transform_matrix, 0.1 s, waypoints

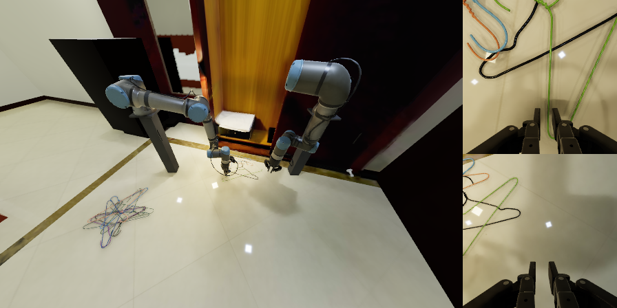R -233 -292 293, 10 4 -99, -51 -85 -8, 20. L -80 69 58, 0 0 -100, -75 -67 0, 18. Camera -891 -8 1075, 73 2 -68, 3 -100 0
right matrix: 0.852 -0.514 0.104 -0.233 -0.519 -0.854 0.035 -0.292 0.071 -0.084 -0.994 0.293; gripper: 0.020
left matrix: 0.665 -0.747 0.003 -0.080 -0.747 -0.665 0.003 0.069 0.000 -0.005 -1.000 0.058; gripper: 0.018

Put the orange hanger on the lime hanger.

right matrix: 0.849 -0.517 0.106 -0.233 -0.522 -0.852 0.031 -0.292 0.075 -0.082 -0.994 0.293
left matrix: 0.657 -0.754 0.002 -0.080 -0.754 -0.657 0.002 0.067 0.000 -0.003 -1.000 0.059; gripper: 0.019
